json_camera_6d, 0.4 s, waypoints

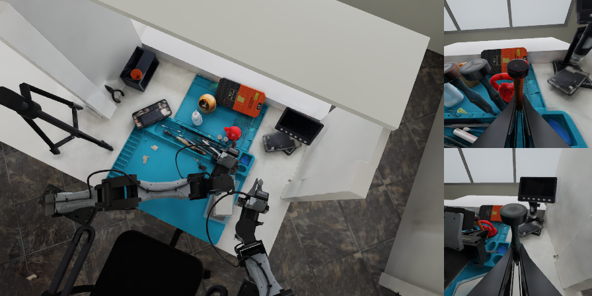R 119 116 956, 28 -89 37, 96 29 -4, 10. L 40 -7 1053, 40 -83 40, 91 42 -5, 9. Camera 1098, 0 -20 -98
{"right": {"position": [0.119, 0.116, 0.956], "rotation": [0.067, -0.367, -0.928, 0.958, 0.285, -0.044], "gripper": 0.010}, "left": {"position": [0.040, -0.007, 1.053], "rotation": [0.125, -0.378, -0.917, 0.907, 0.419, -0.049], "gripper": 0.009}}

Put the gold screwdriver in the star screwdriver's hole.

{"right": {"position": [0.119, 0.116, 0.956], "rotation": [0.069, -0.366, -0.928, 0.957, 0.286, -0.042], "gripper": 0.000}, "left": {"position": [0.036, -0.002, 1.075], "rotation": [0.168, -0.378, -0.911, 0.907, 0.421, -0.008], "gripper": 0.000}}
